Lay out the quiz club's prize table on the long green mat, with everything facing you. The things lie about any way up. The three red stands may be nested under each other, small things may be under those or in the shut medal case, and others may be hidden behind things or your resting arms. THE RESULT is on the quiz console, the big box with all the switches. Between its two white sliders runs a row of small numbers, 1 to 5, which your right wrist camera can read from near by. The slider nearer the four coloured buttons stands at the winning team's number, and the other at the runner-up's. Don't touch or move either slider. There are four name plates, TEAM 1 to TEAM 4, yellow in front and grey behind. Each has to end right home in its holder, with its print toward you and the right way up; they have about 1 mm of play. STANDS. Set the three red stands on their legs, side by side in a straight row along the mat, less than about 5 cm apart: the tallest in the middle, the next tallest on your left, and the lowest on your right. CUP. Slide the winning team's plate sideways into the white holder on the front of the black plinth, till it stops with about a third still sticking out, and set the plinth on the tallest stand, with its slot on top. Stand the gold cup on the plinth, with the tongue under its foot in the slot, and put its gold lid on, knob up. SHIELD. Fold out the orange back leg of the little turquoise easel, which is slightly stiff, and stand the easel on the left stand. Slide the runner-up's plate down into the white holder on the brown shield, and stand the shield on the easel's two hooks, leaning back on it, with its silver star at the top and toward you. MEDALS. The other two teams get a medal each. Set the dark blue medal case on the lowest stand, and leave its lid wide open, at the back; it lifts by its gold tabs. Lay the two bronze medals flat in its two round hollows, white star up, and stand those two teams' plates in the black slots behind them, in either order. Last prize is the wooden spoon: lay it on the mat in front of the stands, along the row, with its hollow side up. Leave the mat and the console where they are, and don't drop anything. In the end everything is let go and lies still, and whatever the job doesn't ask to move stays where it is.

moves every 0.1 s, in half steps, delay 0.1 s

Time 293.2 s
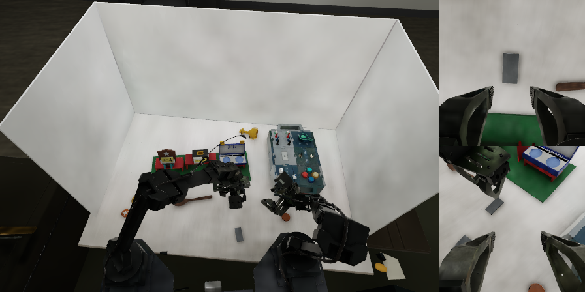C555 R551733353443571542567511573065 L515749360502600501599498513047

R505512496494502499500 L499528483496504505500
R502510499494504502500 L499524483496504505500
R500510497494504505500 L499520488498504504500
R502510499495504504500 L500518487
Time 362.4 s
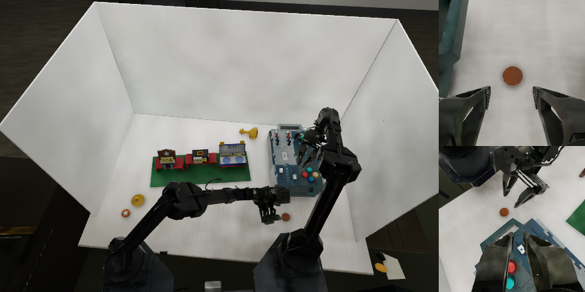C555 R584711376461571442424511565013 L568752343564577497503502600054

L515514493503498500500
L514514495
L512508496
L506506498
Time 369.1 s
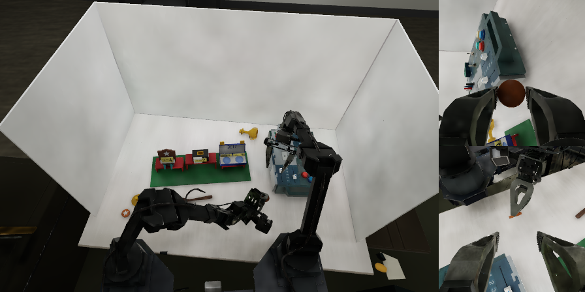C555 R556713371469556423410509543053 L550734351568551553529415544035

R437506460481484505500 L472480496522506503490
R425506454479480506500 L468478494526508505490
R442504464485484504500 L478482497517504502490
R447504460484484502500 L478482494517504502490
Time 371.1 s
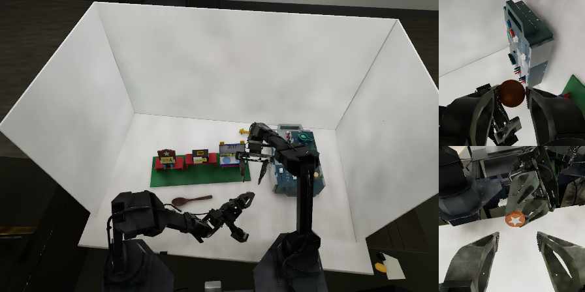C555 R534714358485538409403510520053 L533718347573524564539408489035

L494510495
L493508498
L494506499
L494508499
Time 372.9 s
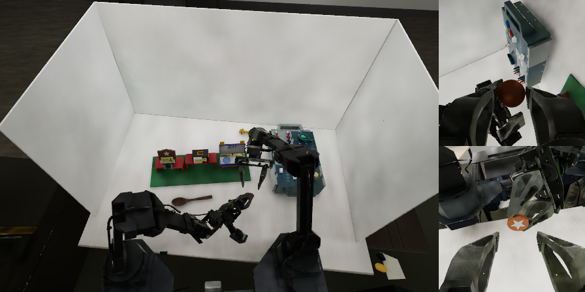C555 R533716353485536408403512520053 L532719347573524564539409489035

R494500479
R495500484
R494498489
R496498491
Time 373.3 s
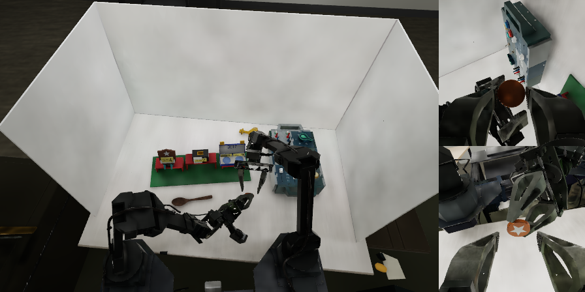C555 R533718349485536408403512520053 L532719347573524564540409489035

R496498488
R496500485
R494498489
R496496495
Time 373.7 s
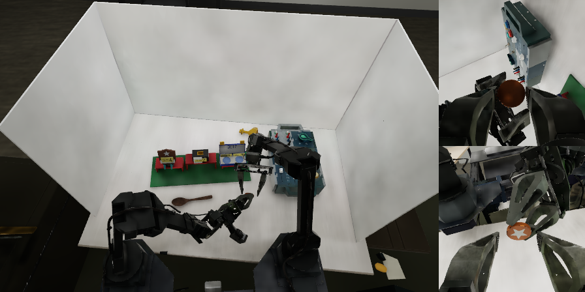C555 R532719347485536408403512520053 L532719347573524564540409489035

R497494500
R499494498
R497492500
R498494501
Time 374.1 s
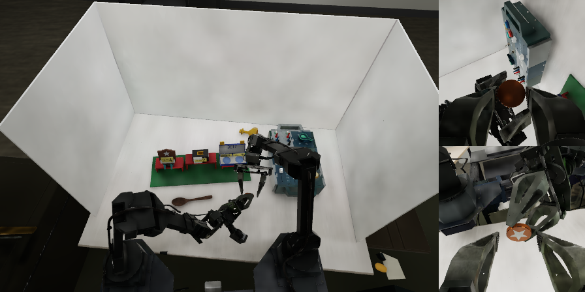C555 R532719347485537408403511520053 L532719347573524564540409489035

R498494501
hold
hold
hold
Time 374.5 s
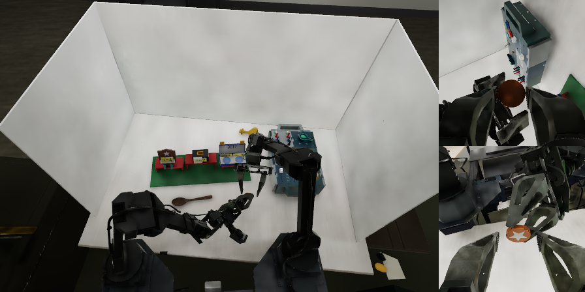C555 R532718347485538409403510521053 L532719347573524564540409489035

hold
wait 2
R500500500502502499460
R500502500502502499460
R500502500499500498460
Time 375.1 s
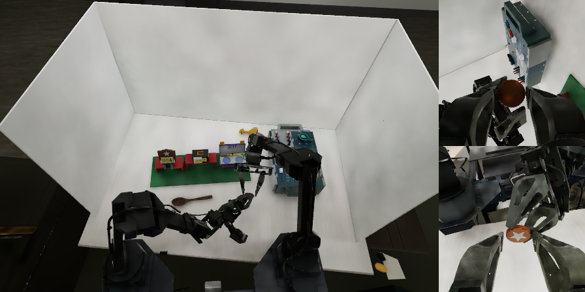C555 R532718347484538409403510521038 L532719347573524564540409489035

R500500500500500500466
R500500500500500500466
R500500500499500498466
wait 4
L500498500500500500516
L502498499500500500516
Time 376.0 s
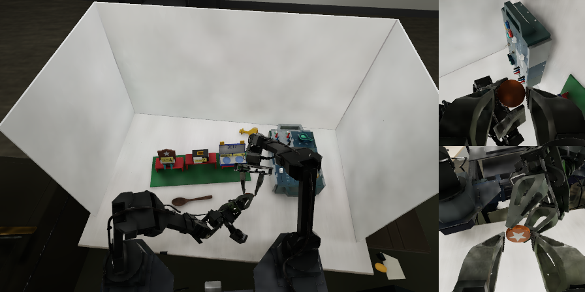C555 R532718347484538409403510521035 L532719346573524564539409489036

L500500497500500500514
hold
hold
hold
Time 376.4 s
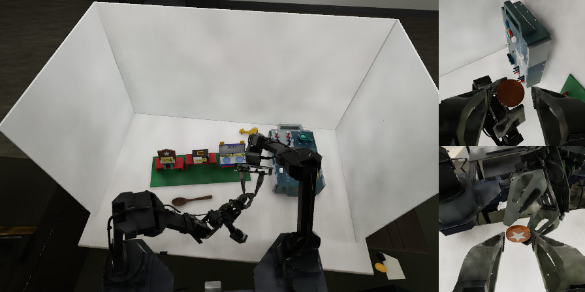C555 R532718347485538409403511521035 L532719347573524564539409490051

hold
L496496495
L491498492
L483492485
L479490479
L483490485
L483492485
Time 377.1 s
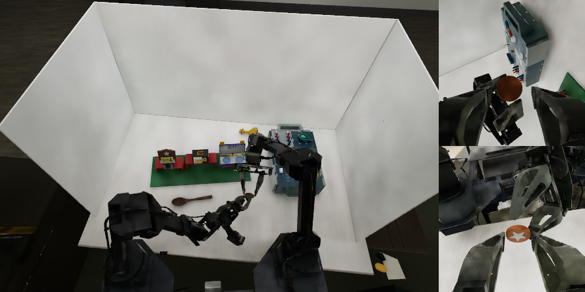C555 R532718347485538409403511521035 L530718344573524564540409490051

L482492486
L483492485
L486492485
L486492485
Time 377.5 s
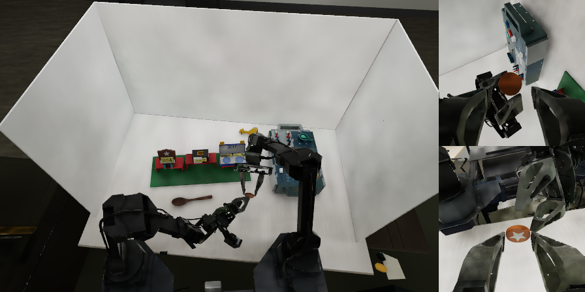C555 R532718347485538409403511521035 L527717342573524564539409490051

L486492488
L486494488
L488496491
L492498493
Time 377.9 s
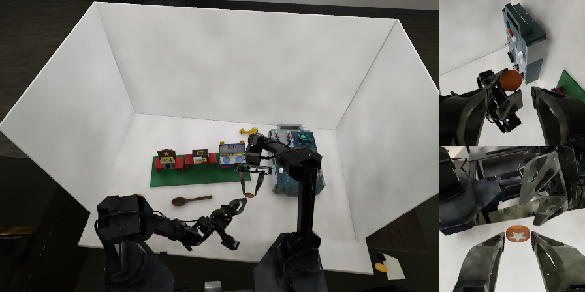C555 R532718347485538409403511521035 L525716340573524564539409490051

L495498496
L498498497
hold
hold
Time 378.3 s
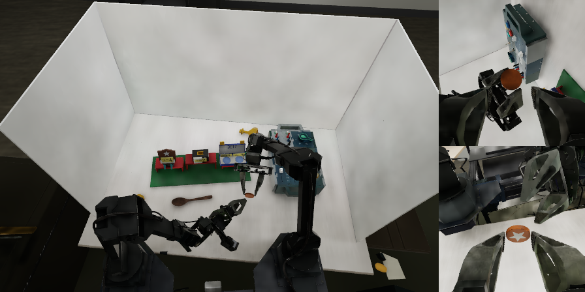C555 R532718347485538409403511521035 L524716340573524564539409490051

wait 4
R502516506511500494490
R506532511520498487490
R509546518528498481490
R511552524534496479490
R513552530537496479490
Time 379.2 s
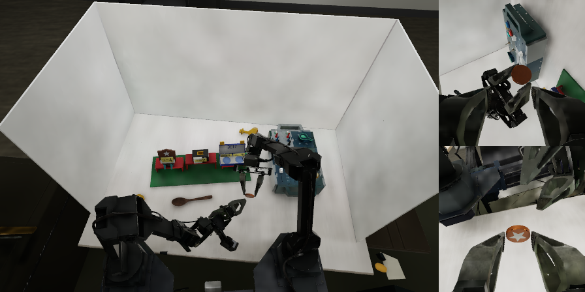C555 R533724349489549414404516522035 L524716340573524564539409489051

R511548534540494480490
R515544539541496481490
R513538543542494483490
R514534547543494484490
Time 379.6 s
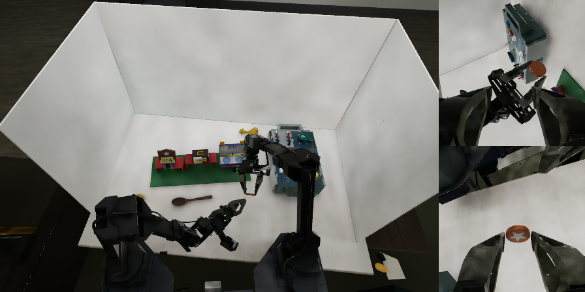C555 R535734356498568427406523524035 L524716340573524564539409489051

R512532551545494486490
R510528555543494487490
R511524557543494490490
R508520560543494490490
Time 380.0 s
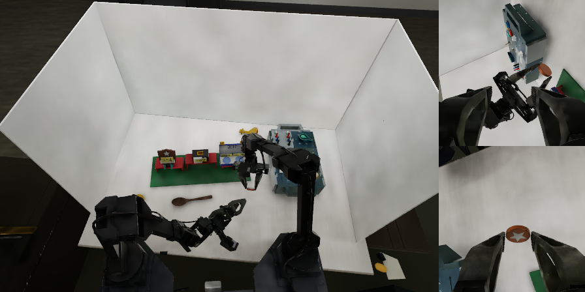C555 R537740365507584446407525527035 L524716340573524564539409489051

R506516564544492492490
R501512564544490494490
R499508564544490494490
R497500568545490496490
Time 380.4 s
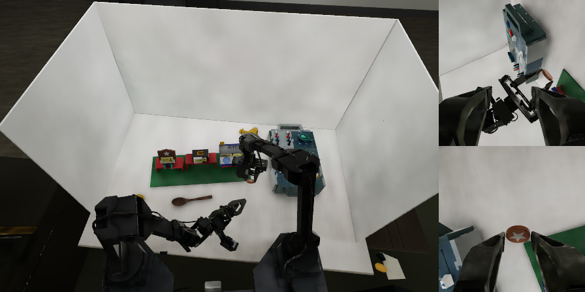C555 R538744377513594470407522529035 L524716339573524564539409489051

R492496569544490499490
R486492571544488502490
R484488571544488502490
R478484570542486503490
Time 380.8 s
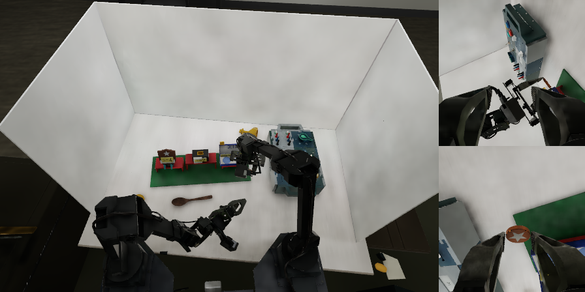C555 R536745390515599496406516530035 L524716339573524564539409489051

R474482568544486504490
R469482564540484507490
R469482554535484506490
R473482543529488505490
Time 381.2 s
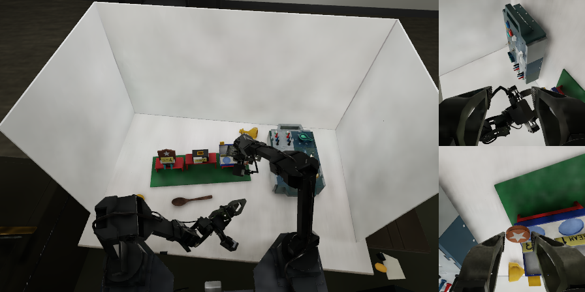C555 R532744402512597520403507525035 L524716339573524564539409489051

R481498527519492505490
R487510515512494503490
R490516507510494503490
R493522500506494501490
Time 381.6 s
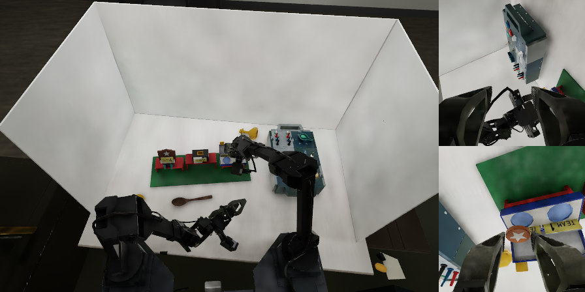C555 R528744407508594532402501522035 L524716339573524564539409489051

R493522500504494499490
R496520501503496500490
R497520500503496500490
R493520498
